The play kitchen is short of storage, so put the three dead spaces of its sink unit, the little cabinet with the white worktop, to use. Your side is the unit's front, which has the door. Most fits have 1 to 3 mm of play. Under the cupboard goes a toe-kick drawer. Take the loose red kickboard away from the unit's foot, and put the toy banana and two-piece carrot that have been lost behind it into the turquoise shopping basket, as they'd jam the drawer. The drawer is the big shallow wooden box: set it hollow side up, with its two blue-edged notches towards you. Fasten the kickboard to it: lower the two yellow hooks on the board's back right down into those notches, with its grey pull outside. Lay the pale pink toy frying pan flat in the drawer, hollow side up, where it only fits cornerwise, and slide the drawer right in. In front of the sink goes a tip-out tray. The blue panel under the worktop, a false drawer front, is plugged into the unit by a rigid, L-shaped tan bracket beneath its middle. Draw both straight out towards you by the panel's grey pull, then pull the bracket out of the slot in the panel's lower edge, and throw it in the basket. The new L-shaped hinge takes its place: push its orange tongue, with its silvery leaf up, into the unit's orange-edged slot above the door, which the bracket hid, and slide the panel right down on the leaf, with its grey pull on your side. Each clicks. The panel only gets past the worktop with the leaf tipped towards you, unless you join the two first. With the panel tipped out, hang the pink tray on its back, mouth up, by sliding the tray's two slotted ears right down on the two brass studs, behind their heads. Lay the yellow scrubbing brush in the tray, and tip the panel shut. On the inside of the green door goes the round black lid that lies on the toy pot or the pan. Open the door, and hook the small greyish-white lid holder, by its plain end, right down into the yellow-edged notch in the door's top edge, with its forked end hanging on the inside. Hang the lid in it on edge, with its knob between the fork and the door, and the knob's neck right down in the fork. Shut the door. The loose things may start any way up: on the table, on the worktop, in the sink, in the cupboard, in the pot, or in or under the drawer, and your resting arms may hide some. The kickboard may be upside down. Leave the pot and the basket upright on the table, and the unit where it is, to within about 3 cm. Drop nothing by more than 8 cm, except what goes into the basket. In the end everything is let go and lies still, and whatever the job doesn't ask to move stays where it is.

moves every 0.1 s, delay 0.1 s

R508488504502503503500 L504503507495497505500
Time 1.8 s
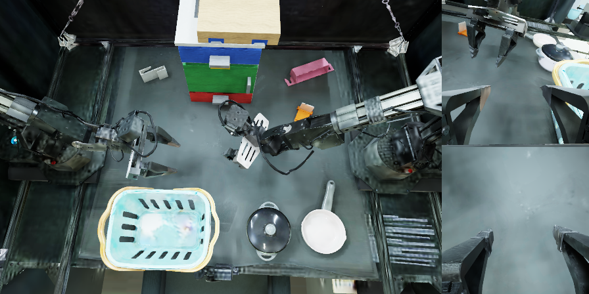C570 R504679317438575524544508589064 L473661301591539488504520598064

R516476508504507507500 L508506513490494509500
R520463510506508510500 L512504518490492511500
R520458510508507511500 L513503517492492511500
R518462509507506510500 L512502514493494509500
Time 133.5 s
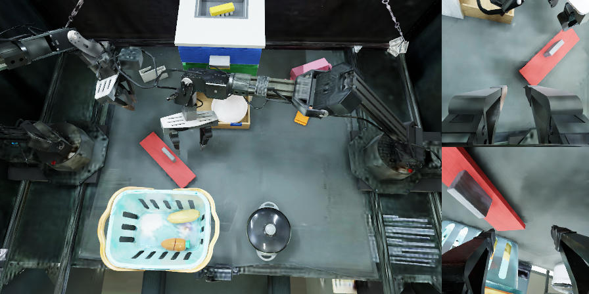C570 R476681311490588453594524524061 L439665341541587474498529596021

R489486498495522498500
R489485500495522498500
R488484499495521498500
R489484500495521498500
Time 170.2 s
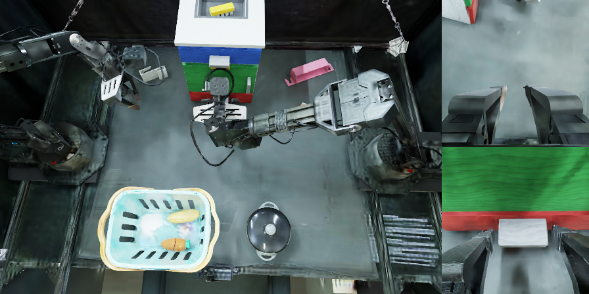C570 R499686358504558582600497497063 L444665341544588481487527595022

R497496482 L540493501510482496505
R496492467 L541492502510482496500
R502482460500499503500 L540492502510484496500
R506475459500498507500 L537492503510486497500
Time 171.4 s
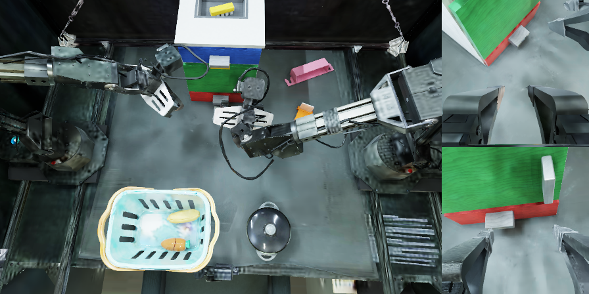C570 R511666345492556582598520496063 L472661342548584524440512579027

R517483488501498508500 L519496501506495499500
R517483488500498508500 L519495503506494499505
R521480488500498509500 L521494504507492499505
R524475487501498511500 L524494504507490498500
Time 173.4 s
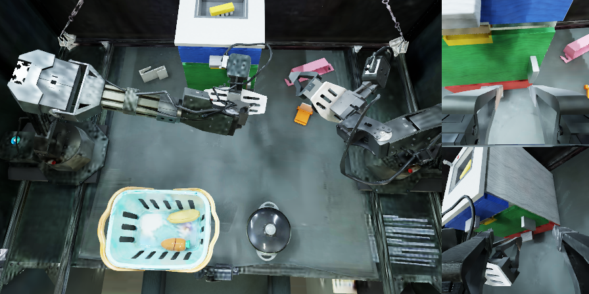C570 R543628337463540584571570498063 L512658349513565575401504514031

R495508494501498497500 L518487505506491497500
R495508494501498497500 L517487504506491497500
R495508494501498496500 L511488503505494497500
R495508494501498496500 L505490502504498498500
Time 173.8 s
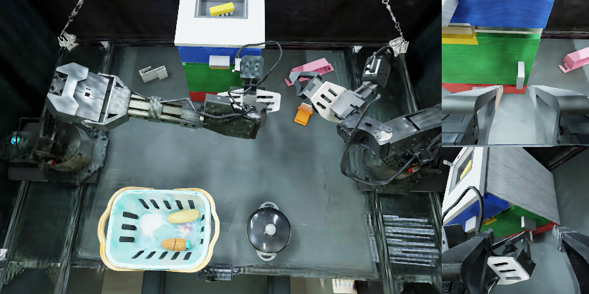C570 R544628337463540584571571498063 L517657350505562578400504503031

R495508494501499497500 L503493501503500499500
R495508494501499497500 L503495501
R494508494501498496500 L502496501503500500500
R494508494501498496500 L502496501
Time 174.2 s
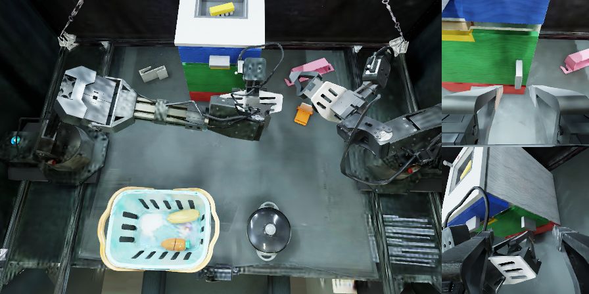C570 R544628337463540584571571498063 L518659350503561579400503502031

R494508494501498496500 L502496501503501500500
R494508493501498496500 L502495501
R495508494501498496500 L502493501
R495509494501498496500 L502491501
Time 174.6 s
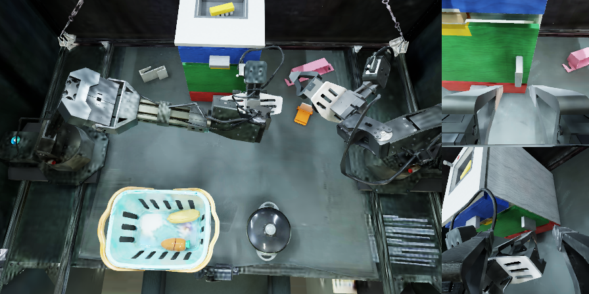C570 R544628337463540584571571498063 L518661350502561579400502502031

R494508494501498496500 L501490500
R494508494501498496500 L501490500
R495508494501498496500 L501491500
R494508494501498496500 L500492501
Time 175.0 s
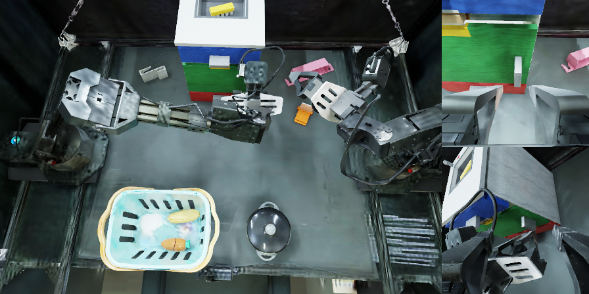C570 R543628337463540584571571498063 L518661350503560580400502502031

R494508494501498496500 L500492501
R495508494501498496500 L500491501
R495508494501498496500 L500491501
R495508494501499496500 L500491501
R495508494501498496500 L500491501
R495508494501498496500 L500491501
R494508494501498496500 L500492500
R494508494501498496500 L500494500
R495508494501498496500 L500494500
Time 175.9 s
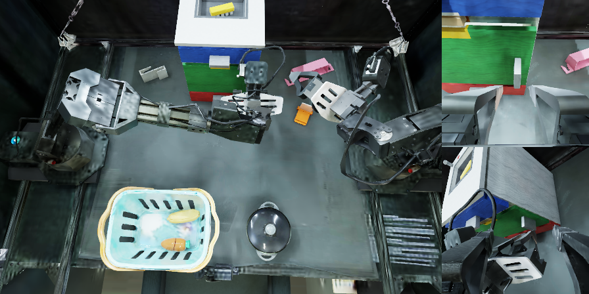C570 R543628337463540584571571498063 L518660351503559580400502502031

R495508494501498496500 L500495500
R495508494501498496500 L500496500
R495508494501498496500 L499496500
R495508494501498496500 L500496500
R495508494501498496500 L500496500
R495508494501498496500 L500496500
R495507494501499497500 L500496500
R497504496 L500496500
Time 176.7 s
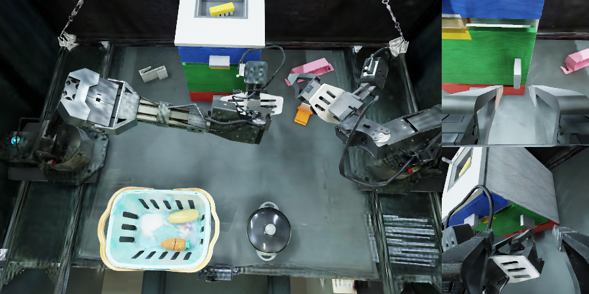C570 R543629336463540584572569499063 L518660350503559580400502503031

R499502498 L500496500
L500496500
L500497500
L500498500
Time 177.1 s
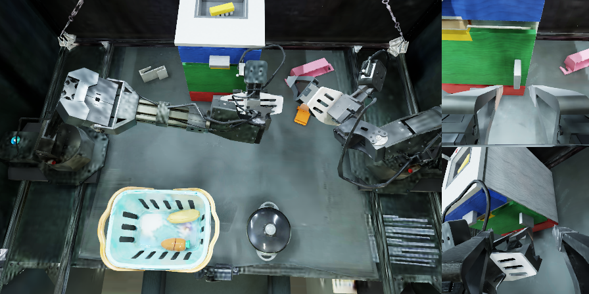C570 R542630335463540584573569499063 L518659350504559580400503502031

hold
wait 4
L501503507
L501506513
L500506513
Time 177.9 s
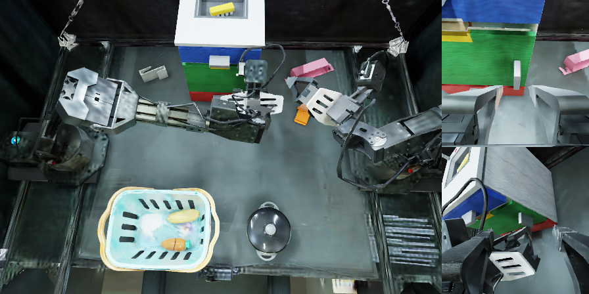C570 R542630335463540584573568499063 L519659351504559581400503503031

L499508515
L499507516
L499507514
L499507512
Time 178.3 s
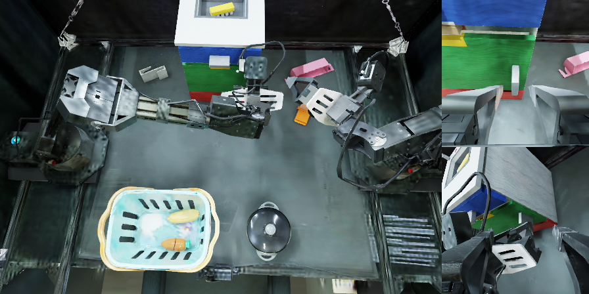C570 R542630335463540584573568499063 L519660354505559580400504503031

L499507512
L499508512
L498510513
L498510513
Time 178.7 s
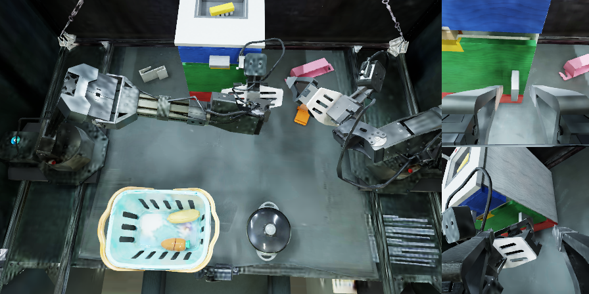C570 R542630335463540584573568499063 L519660356505559580400504503031

L498509510
L498508507
L498508506
L499508505
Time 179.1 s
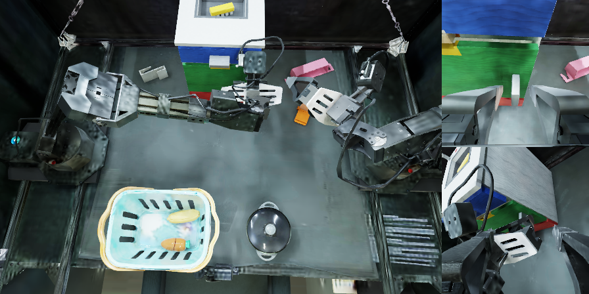C570 R542630335463540584573568499063 L519661358505559580400504503031

L498508505
L498508505
L498508505
L498508505
L498508505
L499507505
L499506503
L500505502
L500504501
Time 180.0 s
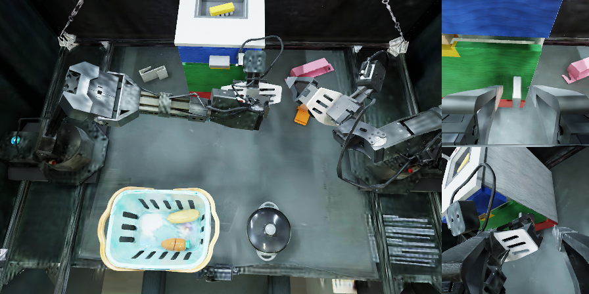C570 R542630335463540584573568499063 L519661359504559580400504502031

L500503500
L500503500
L500503500
L500503500
L500503500
L500503500
L500502500
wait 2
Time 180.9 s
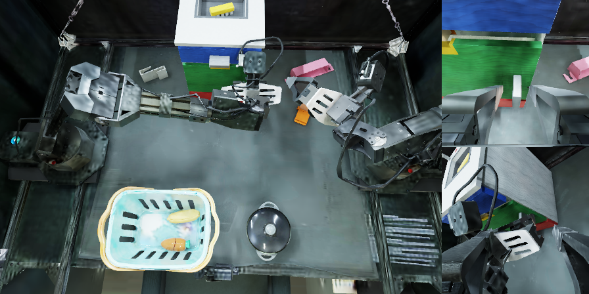C570 R542630335463540584573568499063 L519662359504559580400503503031

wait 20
L501501497
L502504496
L502503496
L502501496
L501500497
L500501497
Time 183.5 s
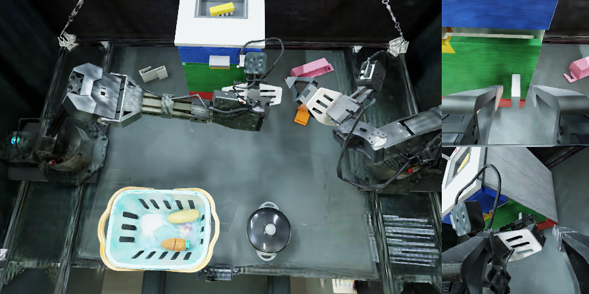C570 R542630335463540584573568499064 L519663359503559581400503502031

L500501497
L500501497
L500501497
L500501497
L500501497
L500501497
L500501497
L500501498
hold
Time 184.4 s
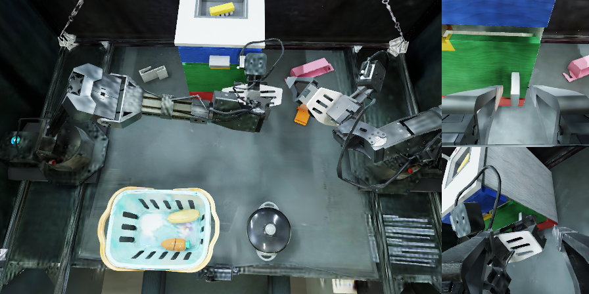C570 R542630335463540584573568499064 L520663358504559581400503502031

hold
hold
L500501500499500500469
L500501500499500500469
L499500500500500501482
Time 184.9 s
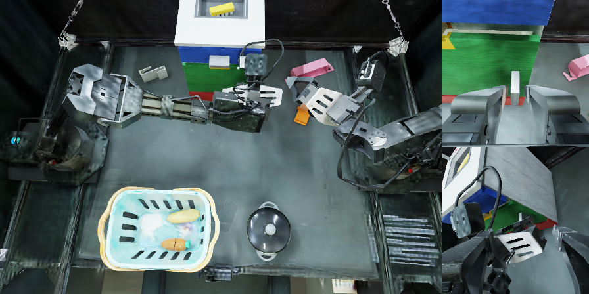C570 R542630335463540584573568499064 L519663358504560580400503502014

L500500501500500500491
L500500501500500500491
L500500500500500500491
L499500493498504500491
L498500486497509500491
L496499480495513500491
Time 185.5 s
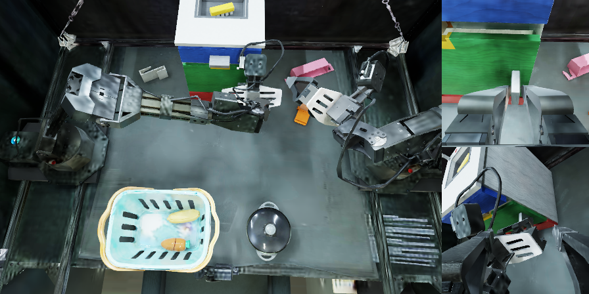C570 R542630335463540584573568499064 L519663357506560580400503505010

L495499477494514501491
L495499478495513501491
L495499480495511501491
L494499480495511501491
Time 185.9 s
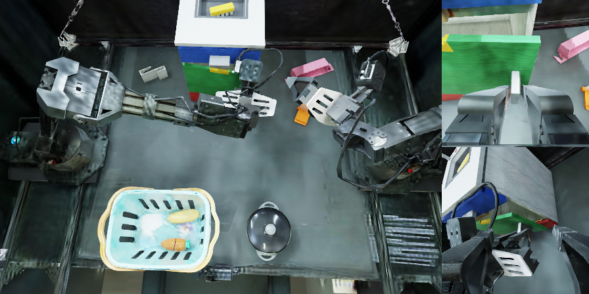C570 R542630335463540584573568499064 L518663351517563575402503520010

L493500480495512501491
L493500480495512501491
L493499482495510501491
L491500482495510501491
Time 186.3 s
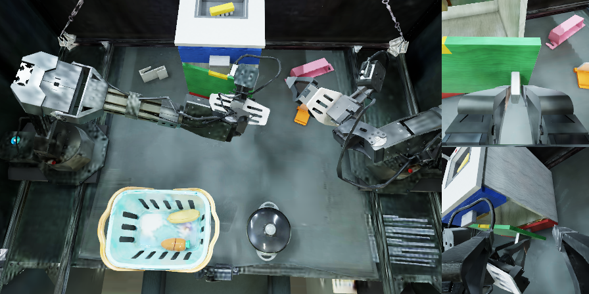C570 R542630335463540584573568499064 L516664345526567569406503533010

L490499480495512501491
L490500480495512501491
L490500483495510501491
L490500483495510502491
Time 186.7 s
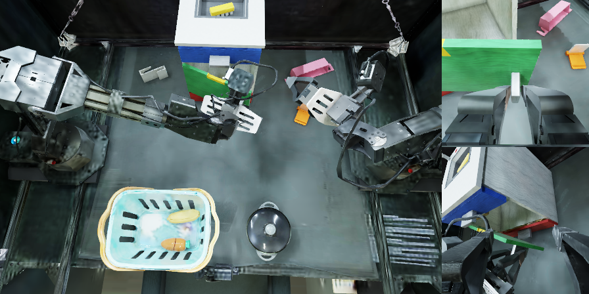C570 R542630335463540584573568499064 L513664339534570562411503546010

L488500482495511502491
L488500482495511502491
L489500484496510502491
L488500484496510502491
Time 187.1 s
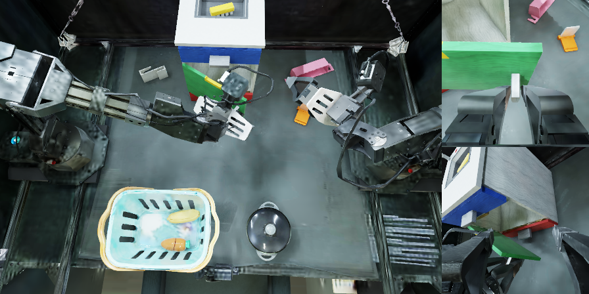C570 R542630335463540584573568499064 L510664334540574554418503557010

L486501484496512502491
L486500485496511502491
L487500486496510502491
L487500486496510503491
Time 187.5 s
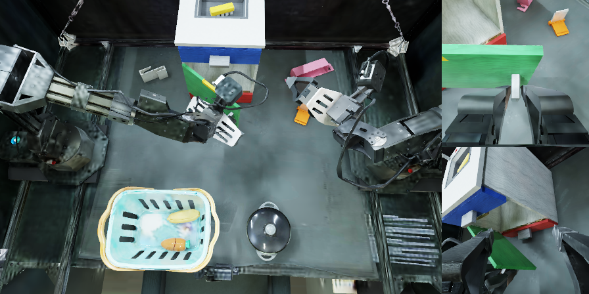C570 R542630335463540584573568499064 L506664329545577546426503567010

L485500486496511503491
L485501487496511503491
L486501488496510502491
L486500489496510503491
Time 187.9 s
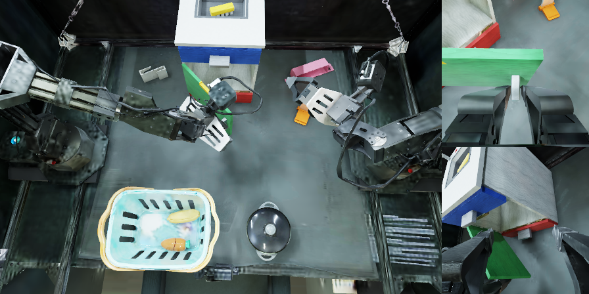C570 R542630335463540584573568499064 L501664325547580537436502577010

L484501489496510503491
L484501490496510503491
L485500491496509502491
L484501491497510502491
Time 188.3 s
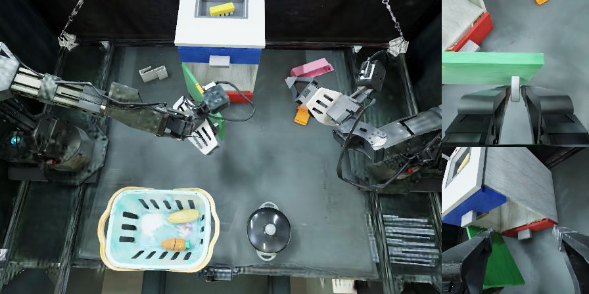C570 R542630335463540584573568499064 L495664322548583528447502585010

L483501491497510502491
L484501492498510501491
L485501492498509501491
L484501493498510500491
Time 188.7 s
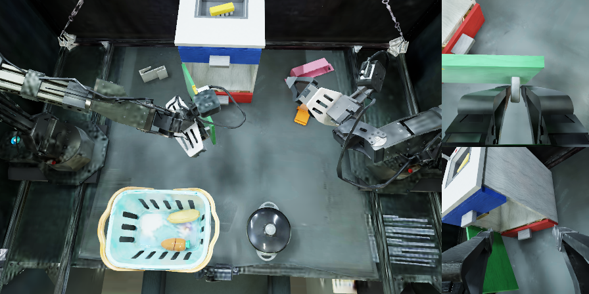C570 R542630335463540584573568499064 L489664319549585521459502591010

L485501493498510500491
L486502495498508500491
L489502495498506499491
L491501496499505499491
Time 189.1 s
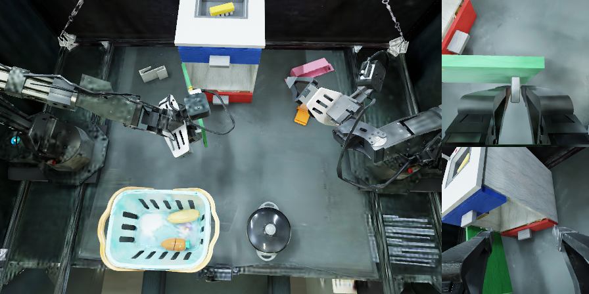C570 R542630335463540584573568499064 L484664318551585514470502595010

L492501496499505499491
L492502497498504500491
L492502496498504500491
L493502496498504500491
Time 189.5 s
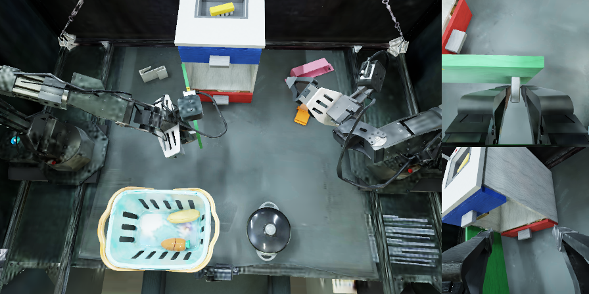C570 R542630335463540584573568499064 L481664317552585511477501597010

L496502497
L499501497
L501501497
L501502498
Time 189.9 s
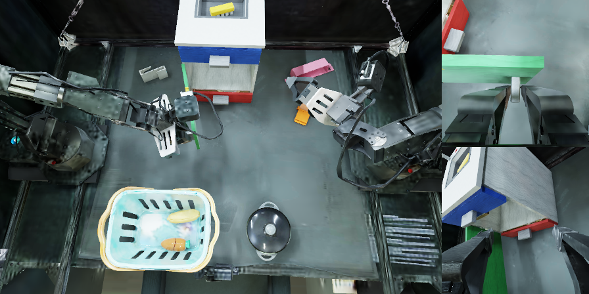C570 R542630335463540584573568499064 L479664317552585509480501598010

L501502498
L501502498
L501502497
L501502497
L501502497
L501502497
L501502497
L500502498
L501501497
L500502497
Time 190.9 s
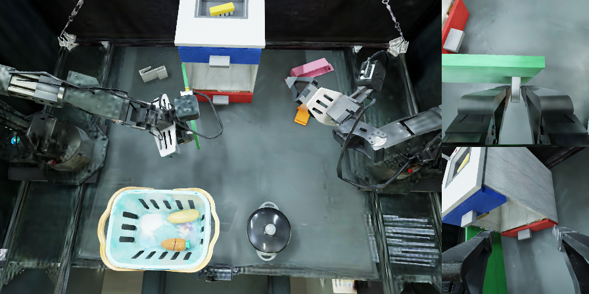C570 R542630335463540584573568499064 L479664317553585509480502598010

L500502498
L500502498
L500502498
L500502497
L500502497
L500502497
L500502498
L500502498
L500501497
L500502498
L500502498500500500525
L500502498499500500525
L500501499500500500519
L500501502
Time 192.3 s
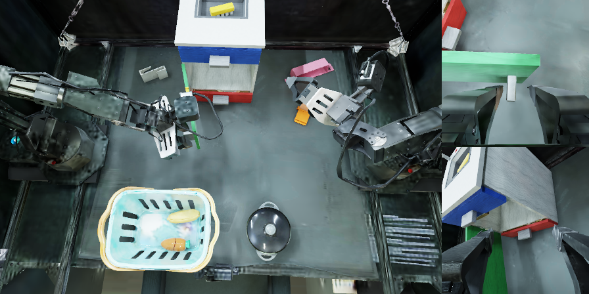C570 R542630335463540584573568499064 L479664315553585507479504598032

L500501503
L500501503
L500501503
L494492502
L488482501
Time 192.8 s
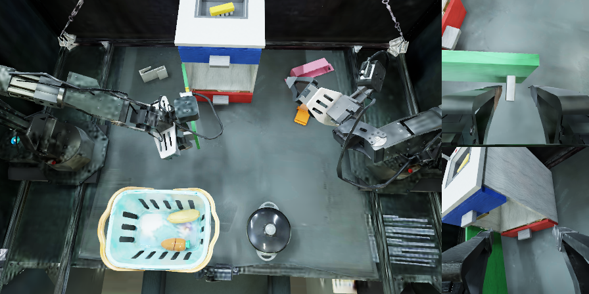C570 R542630335463540584573568499064 L479664315553585507479505598034

L485477501
L486476500
L492484501
L498490502
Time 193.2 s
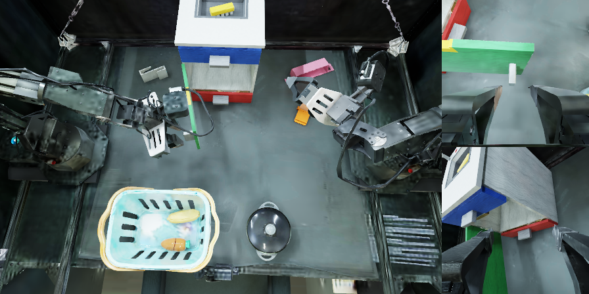C570 R542630335463540584573568499064 L474658315552585507478505597034

L502494503
L503495503
L504495503
L504495503
L504496503
L504496503
L504496503
L503496503
L503496503
L503496503
L503496503
L504496503
L504496503
L503496503
